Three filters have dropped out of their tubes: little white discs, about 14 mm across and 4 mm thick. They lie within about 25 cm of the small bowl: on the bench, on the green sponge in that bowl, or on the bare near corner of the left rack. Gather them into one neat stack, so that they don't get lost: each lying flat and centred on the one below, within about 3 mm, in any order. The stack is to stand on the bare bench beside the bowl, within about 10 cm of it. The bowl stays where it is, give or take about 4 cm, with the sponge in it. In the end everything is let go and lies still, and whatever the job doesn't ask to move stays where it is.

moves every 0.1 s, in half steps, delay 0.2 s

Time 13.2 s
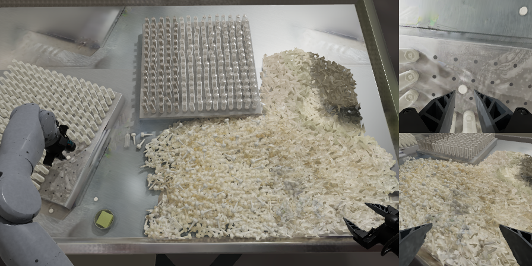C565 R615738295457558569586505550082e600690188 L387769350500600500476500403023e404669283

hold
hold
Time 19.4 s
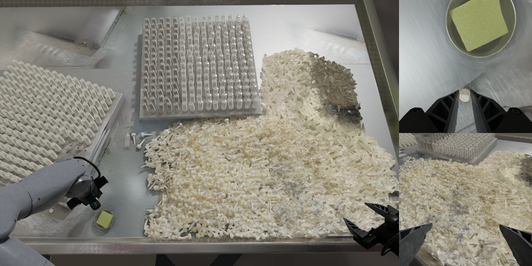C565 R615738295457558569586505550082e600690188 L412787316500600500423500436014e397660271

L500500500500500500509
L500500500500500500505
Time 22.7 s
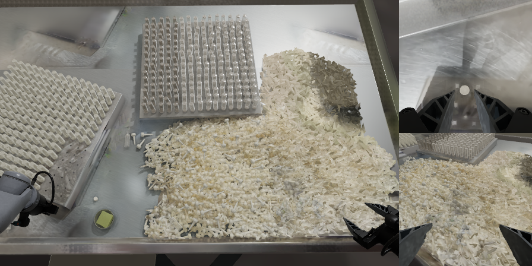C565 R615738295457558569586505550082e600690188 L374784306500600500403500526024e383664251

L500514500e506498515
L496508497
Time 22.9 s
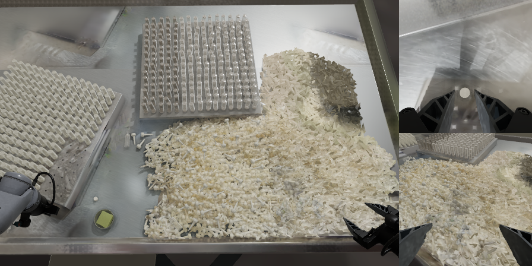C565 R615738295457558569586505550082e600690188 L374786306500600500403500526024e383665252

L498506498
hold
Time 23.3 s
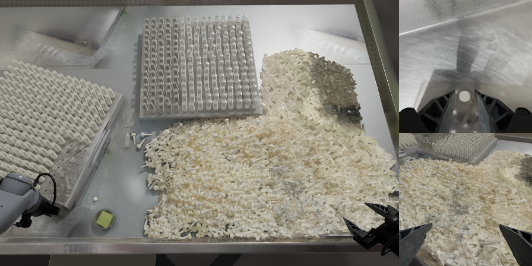C565 R615738295457558569586505550082e600690188 L374788306500600500403500526024e383665253

hold
L502502500500500500485
L500500500500500500485
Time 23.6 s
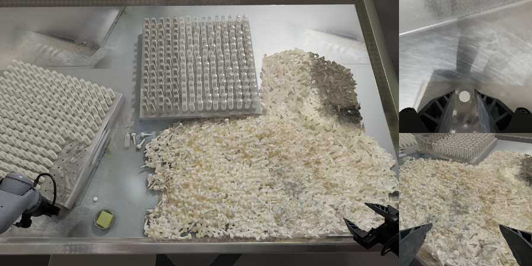C565 R615738295457558569586505550082e600690188 L374788306500600500403500526024e383665253

L500500500500500500492
hold
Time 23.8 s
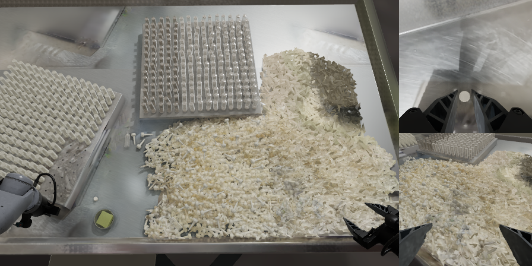C565 R615738295457558569586505550082e600690188 L374788306500600500403500526015e383665253

hold
hold
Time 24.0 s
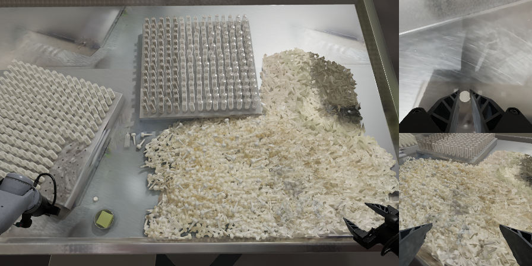C565 R615738295457558569586505550082e600690188 L374788306500600500403500526012e383665253

L500490500500500500505
L500480500
L500466486500492500500
L498456471500484500500
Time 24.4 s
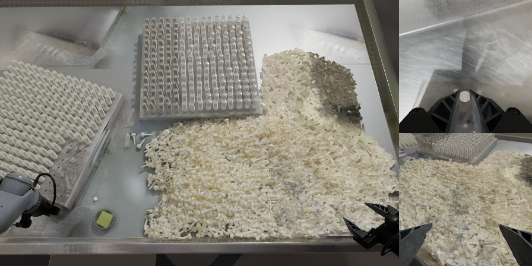C565 R615738295457558569586505550082e600690188 L374787306500600500403500526012e383664253

L521438466502476502500
L546424472502472502500e540422469
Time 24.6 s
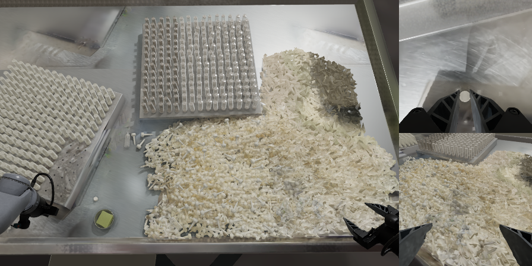C565 R615738295457558569586505550082e600690188 L374784304501600499402501522012e384662250

L579430494502468500500e549426494
L589444514500466502500
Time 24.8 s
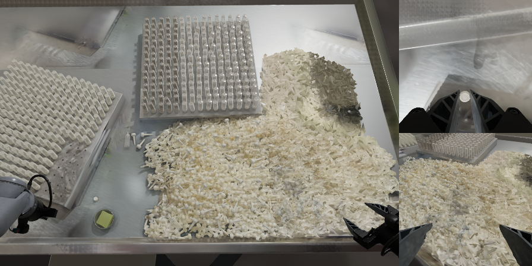C565 R615738295457558569586505550082e600690188 L377778300501600500401501512012e386656247

L603472532498468500500
L603490546500466502500
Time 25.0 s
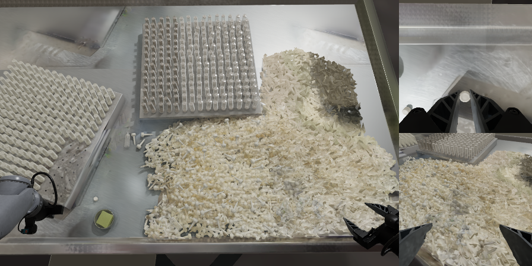C565 R615738295457558569586505550082e600690188 L385771301501600501400501498012e391649247

L592520550498466502500
L578536553496468501500
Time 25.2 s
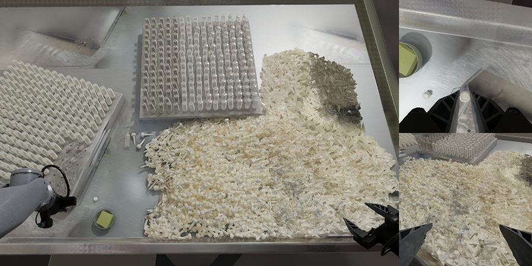C565 R615738295457558569586505550082e600690188 L395768305501600501401501484012e395646251

L551544543498470502500
L530542534498474502500
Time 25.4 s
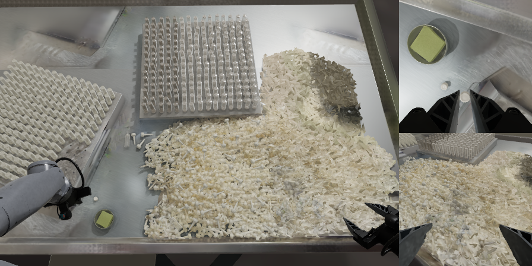C565 R615738295457558569586505550082e600690188 L405770310501600501405501470012e399646259

L516534520498478502500
L508526517500480502500
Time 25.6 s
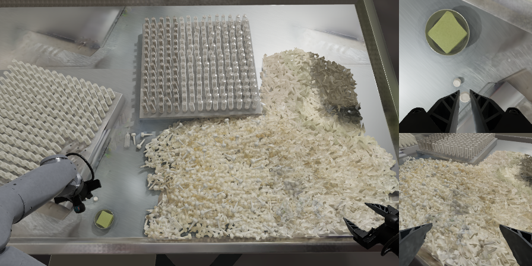C565 R615738295457558569586505550082e600690188 L409775315501600501408501460012e403648266

L503518506500490500500
L502514502
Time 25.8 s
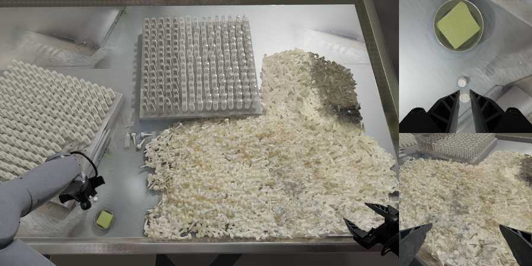C565 R615738295457558569586505550082e600690188 L411778317500600500412500452012e404650270

L502508500
hold
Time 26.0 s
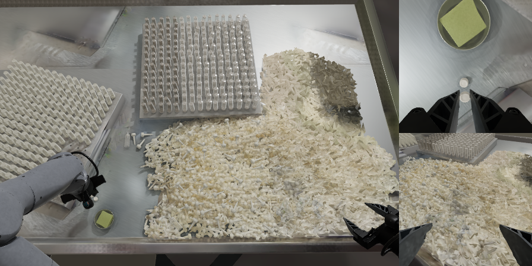C565 R615738295457558569586505550082e600690188 L411779317500600500413500450012e404651271

hold
hold
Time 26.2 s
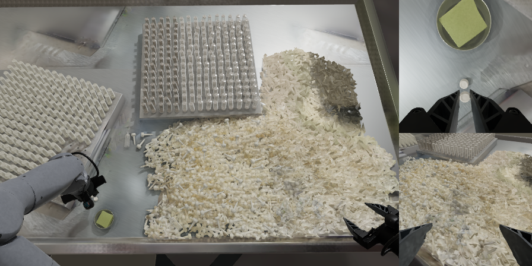C565 R615738295457558569586505550082e600690188 L411780317500600500413500450012e404651272

L502508498
L504516497
L505520493
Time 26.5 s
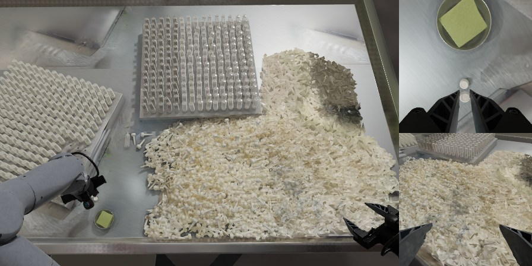C565 R615738295457558569586505550082e600690188 L411780317500600500413500450012e404652272

L505520491
L505518493
